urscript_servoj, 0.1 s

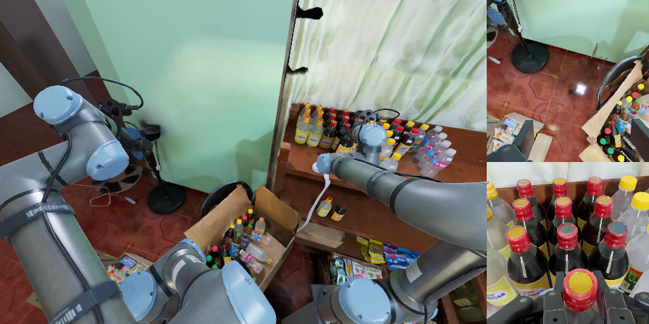R joints -85 -99 -115 -4 70 14, 670 -490 623, 77 -27 -58, -32 -95 0, 29. L joints -45 -54 -111 -84 70 40, 376 395 746, 48 0 -88, 2 -100 1, 88. Camera -109 41 1237, 68 -1 -74, 1 -100 3
servoj([-1.4781, -1.7347, -1.9995, -0.0684, 1.2292, 0.2367]) # right
rq_move(170) # right
servoj([-0.7799, -0.9413, -1.9358, -1.4665, 1.2274, 0.6918]) # left
rq_move(0) # left

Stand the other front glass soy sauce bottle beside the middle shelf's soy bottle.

servoj([-1.4408, -1.5691, -2.1498, -0.0880, 1.1999, 0.2612]) # right
rq_move(254) # right
